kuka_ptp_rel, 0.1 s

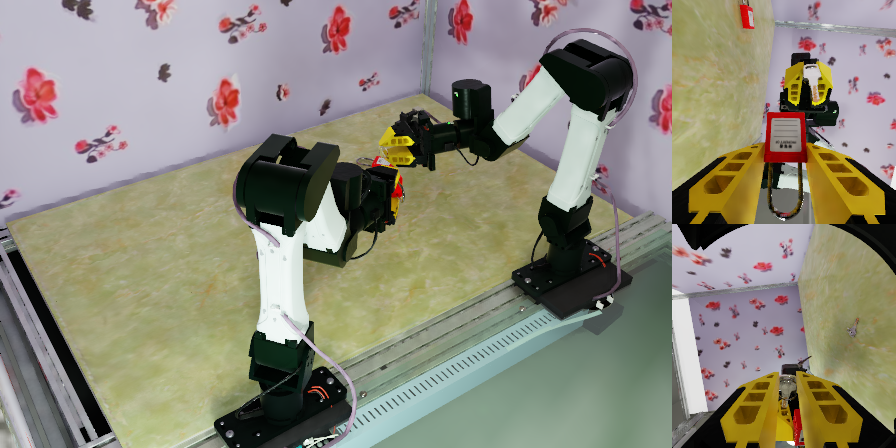R joints 9 86 27 49 -60 87, 310 -116 184, 37 92 -9, -12 -5 -99, 17. L joints -55 92 27 60 14 -94, 214 -62 167, 37 -92 -11, 14 -6 99, 38. Camera -653 644 900, 67 -45 -59, -56 -83 0

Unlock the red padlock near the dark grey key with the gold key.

R: PTP_REL {A1 0.03, A2 0.05, A3 0.03, A4 0.02, A5 0.03, A6 -0.01}
R: GRIP(1.1)
L: PTP_REL {A1 0.02, A2 -0.07, A3 0.03, A4 -0.22, A5 0.01, A6 0.00}
L: GRIP(0.0)
